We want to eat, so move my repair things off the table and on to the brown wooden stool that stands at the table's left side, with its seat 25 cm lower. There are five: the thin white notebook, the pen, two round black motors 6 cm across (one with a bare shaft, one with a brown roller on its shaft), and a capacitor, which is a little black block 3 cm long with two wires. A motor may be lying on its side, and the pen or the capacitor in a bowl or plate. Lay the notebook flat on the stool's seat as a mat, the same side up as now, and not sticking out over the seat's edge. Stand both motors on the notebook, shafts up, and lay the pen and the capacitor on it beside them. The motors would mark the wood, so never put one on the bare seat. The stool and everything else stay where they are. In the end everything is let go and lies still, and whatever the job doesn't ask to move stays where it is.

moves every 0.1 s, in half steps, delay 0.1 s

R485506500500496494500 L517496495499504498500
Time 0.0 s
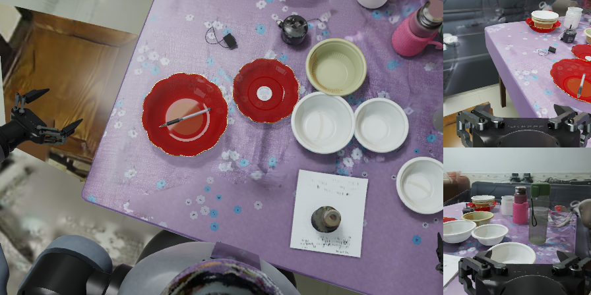C580 R625768259490527596599500511104e548753154 L417771323554557562575499434104e403745193

R471510499500492489500 L532492489498510496500
R435524498497482477488e487466451 L572482475495522493500e458464491
R409534498496474465488e482454434 L600476466494530490500e441452494
R387542494495468461481 L620476456491536489500
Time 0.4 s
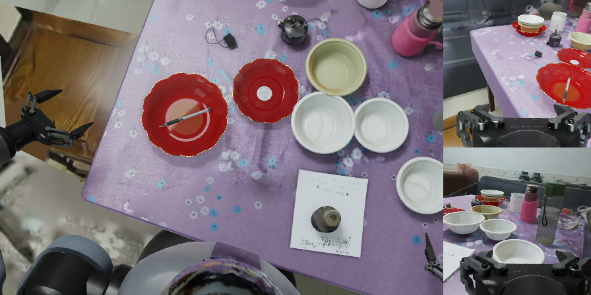C580 R617771259485529595597487519098e546751150 L427768320563555554568495427104e399742193

R384540497494468459487 L624474454491538489500
R392536499495468461484e477456453 L628468454493538488500e444466533
R401528501496470465489e493448445 L629468456492538486500e437462543
R427522502482468473490 L626482449491540489494
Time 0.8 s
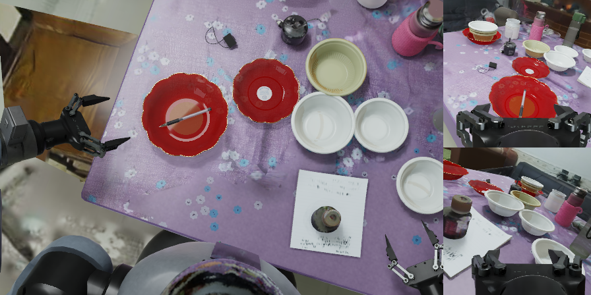C580 R595780258475538589583461540078e542743141 L452761311580551532545485412104e389736198

R451508511475468480494 L627484451491540489494
R475494519470466480495e626466475 L628490448492540486494e454482579
R480496521465464482500e660456485 L627496446492540486500e454478590
R486502512460464482500 L621514442500532494500
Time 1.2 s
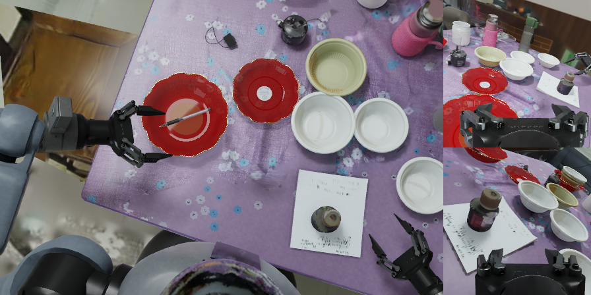C580 R586783259463559572565461565069e558737136 L478758300590544505517476404098e381733212

R487506510461464483500 L620518445510526498500
R492512507464464485500e674438546 L621522436514524498500e507518549
R498518505464464485500e680414561 L619526437517524500500e513524553
R500526496461468483500 L615538432515524500500
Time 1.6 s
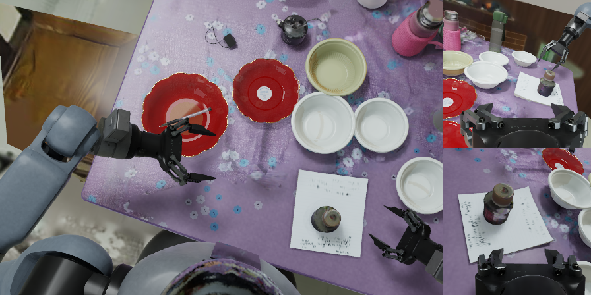C580 R584785261457580542541477588068e591727143 L502764288590543491499483402097e380736224

R500524496464470485500 L616540434514524498500
R501524497474476489500e609414583 L614544434514524498495
R504526500482482492500e588412572 L611546438514522498495
R506532493484490493500 L605546440513520499495
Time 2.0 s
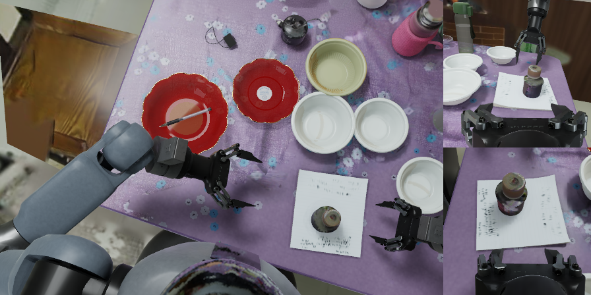C580 R583790260459590514522494597068e616712159 L525774275587546481482494402095e389745233

R506532498490494496500 L600544442510520498500
R503524501495496498500e519482527 L572530460508514499500
R503516501e518476523 L546522475504510500500
R504508498 L520510490
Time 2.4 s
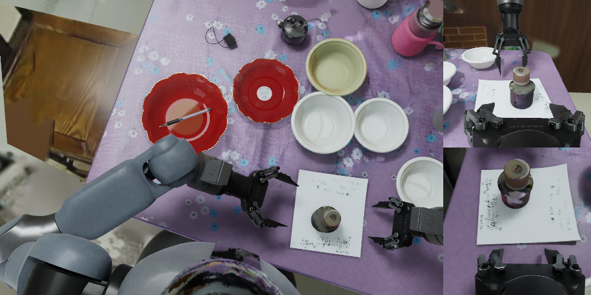C580 R584796259461592507518500598068e623706166 L542781265585547474471501404091e400754239

L506504498
hold
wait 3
L514508497
L527516493
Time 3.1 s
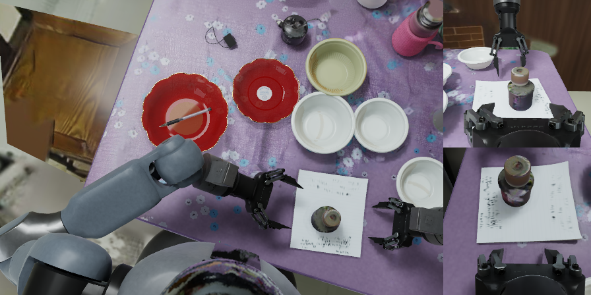C580 R584797259461592507517500598068e624705167 L544782264584547473469501405091e403755240

L552528483
L563538481
L561534480
L552530483
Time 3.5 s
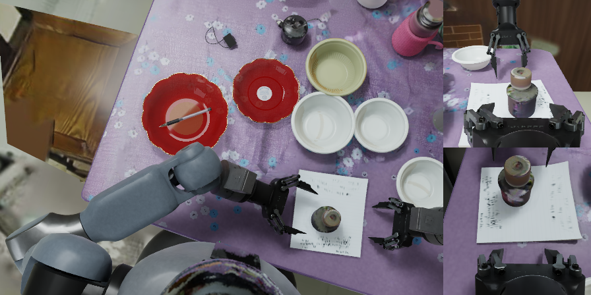C580 R584797259461592507517500598068e624705167 L554788261584547473469502405091e410759240

L537522489
L527516491
L516512498e517508489
L513506495e514506488
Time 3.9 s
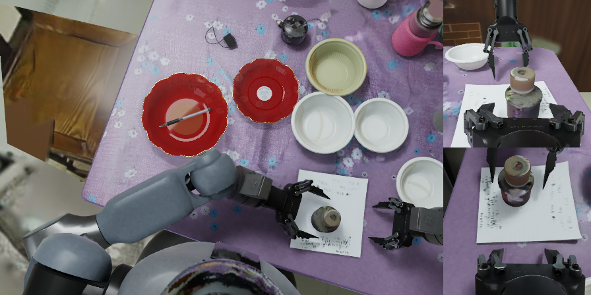C580 R584797259461592507517500598068e624705167 L561792259584547473469501405091e416762240

L507504497500498500460
L502502499500498500460
L501500497500500500460
L502498499500500500460
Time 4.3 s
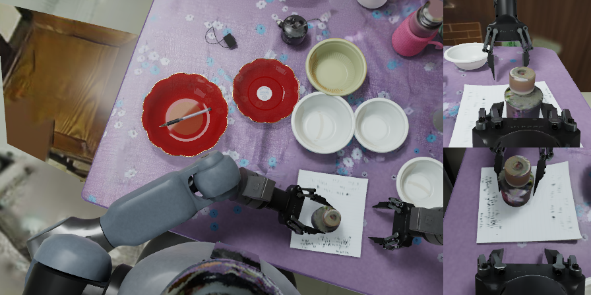C580 R584797259461592507517500598068e624705167 L562793259584547474470501405060e418762239

L500498500500500500460
L500498500500500500460
L500498500500500500460
L502482499
